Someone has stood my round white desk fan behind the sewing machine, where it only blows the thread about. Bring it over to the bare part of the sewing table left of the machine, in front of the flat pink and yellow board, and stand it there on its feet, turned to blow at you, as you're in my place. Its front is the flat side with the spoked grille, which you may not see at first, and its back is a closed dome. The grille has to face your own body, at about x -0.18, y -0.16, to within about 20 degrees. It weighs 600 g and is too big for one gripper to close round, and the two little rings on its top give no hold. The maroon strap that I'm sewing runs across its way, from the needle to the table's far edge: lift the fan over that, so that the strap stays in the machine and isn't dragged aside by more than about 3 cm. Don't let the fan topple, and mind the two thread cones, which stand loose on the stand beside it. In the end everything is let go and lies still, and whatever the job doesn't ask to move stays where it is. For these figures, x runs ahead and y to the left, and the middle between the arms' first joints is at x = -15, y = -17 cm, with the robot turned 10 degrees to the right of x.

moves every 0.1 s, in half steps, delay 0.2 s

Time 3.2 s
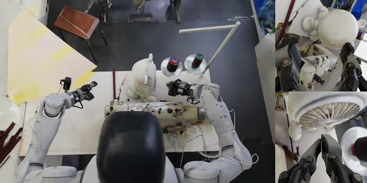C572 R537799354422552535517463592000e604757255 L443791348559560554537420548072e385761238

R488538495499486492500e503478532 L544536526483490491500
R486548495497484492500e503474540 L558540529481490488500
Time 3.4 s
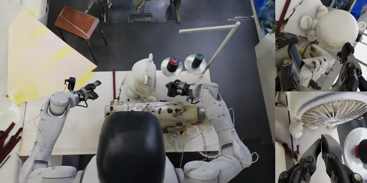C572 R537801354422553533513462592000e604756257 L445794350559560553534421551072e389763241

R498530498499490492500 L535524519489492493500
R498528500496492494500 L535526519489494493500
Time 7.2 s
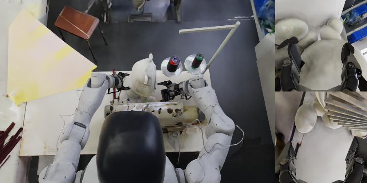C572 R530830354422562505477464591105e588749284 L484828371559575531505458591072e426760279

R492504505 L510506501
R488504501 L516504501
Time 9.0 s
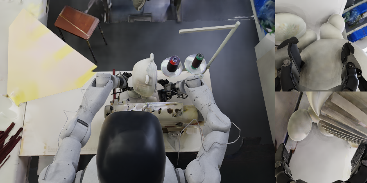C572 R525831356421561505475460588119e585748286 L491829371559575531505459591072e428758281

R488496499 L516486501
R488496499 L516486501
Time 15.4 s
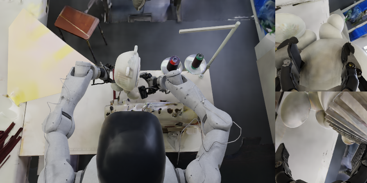C572 R500818363430570515467450580120e582745290 L464815379561575526512459590072e410744288

R422472500502488502500 L466470503500502494500
R418474495502488502500 L460468499500504494500
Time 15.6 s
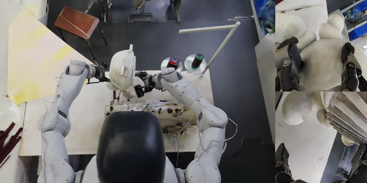C572 R495816364430570513464449578120e579744292 L458813379561575526512458590072e408742289

R422474494502488502500 L464470499502504494500
R423476490502492502500 L464472495
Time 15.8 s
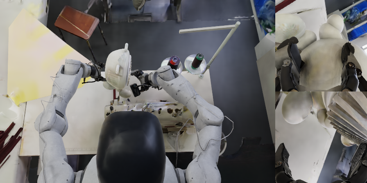C572 R487814364430571511461449577120e573743295 L450811379561575526512459590072e404740288

R417478483502494502500 L459472491502502496500
R421476482502494502500e463488513 L465474489
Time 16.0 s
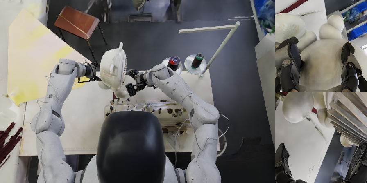C572 R482813364431571510459449575120e569743296 L445810379561575526512458590072e401739287

R421476482e461486513 L465474489500504498500
R417480481 L461474489500504498500
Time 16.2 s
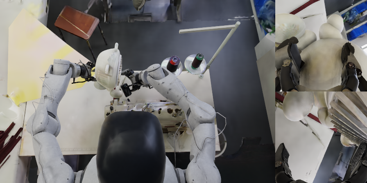C572 R475811363430571510458449575120e565742297 L438808378560575527512458590072e397738286

R423478482502496502500 L467474491
R421478482502494502500 L465474491502502498500
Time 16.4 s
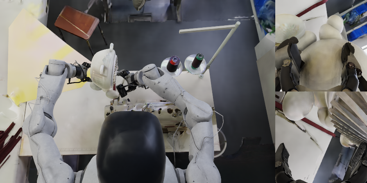C572 R469811362431572510457449575120e562741298 L431807377559576527513459590072e394737285

R415478481 L461472491502502500500
R419476481 L464474493
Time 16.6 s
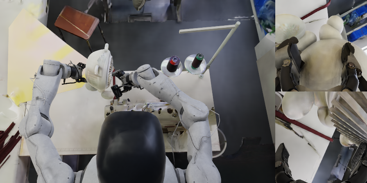C572 R463810361431572509456449574120e557741299 L426806376558577527513459590072e391735283

R419478479 L466476493502502498500e480474496
R415478479 L460478493502502498500e480474496
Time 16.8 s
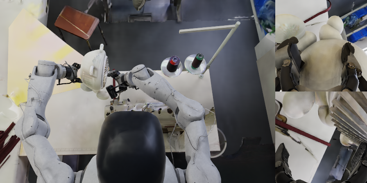C572 R457809360432572509456449573120e553741299 L419805374556578527513460591072e389733282

R418478477502496504500 L464480493
R418482473e444486498 L465484489500504498500
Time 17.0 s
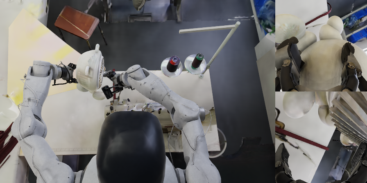C572 R450808359432573509455449573120e548741299 L412804373555579528513459590072e387731282

R414484469e440488495 L461484487
R422486470500498502500 L469486487502504496500
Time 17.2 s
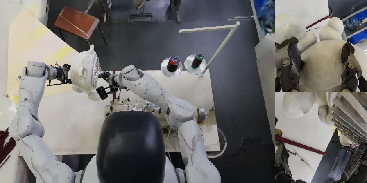C572 R444807358432572510456448573120e542740299 L406803372554580527514460591072e385729281

R427486458 L474488478502504494500
R426488446498502504500 L474490468502506494500
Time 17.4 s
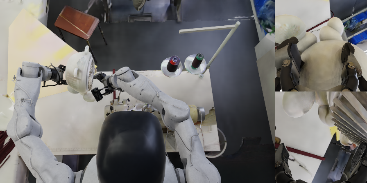C572 R438807356432573510455448573120e538740298 L400803370553580527514460591072e384728280

R430488444 L481494466500506496500
R433488438498500506500 L485496461500506496500
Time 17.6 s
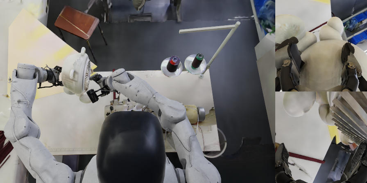C572 R433807353433574511456449574120e535740297 L395803367553580528515459590072e381728278

R435490433 L485494457500508494500
R439488435500500506500 L489496459501508492500
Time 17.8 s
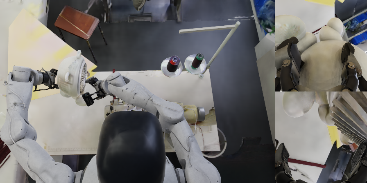C572 R429808348434574512457449575120e533742296 L391803363552581527516460590073e378727275

R443490433 L493498457500510494500
R442490425498500506500 L492498449500510494500
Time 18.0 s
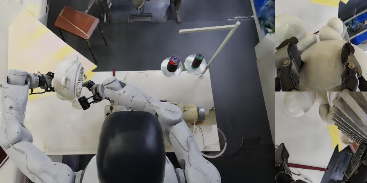C572 R424808343434574513458449575120e532744294 L386803359553580526517460590073e375726272

R445488429498500506500 L496498454500508494500
R452488426498500506500 L500498452500510494500
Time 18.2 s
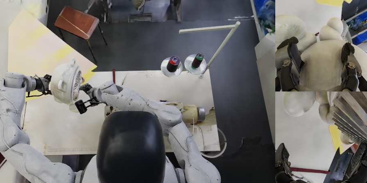C572 R421808338434574514459449575120e531746293 L383804354553581525519460589073e373726268

R500500500500500500500 L500500500500500500500
R500500500500500500500 L500500500500500500500
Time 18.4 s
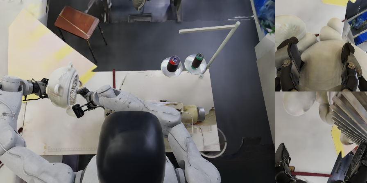C572 R420808336434574515459449575120e531747292 L381804350554580525520459589072e371725266

R516508523504508494500 L521490514504504496500
L509492507
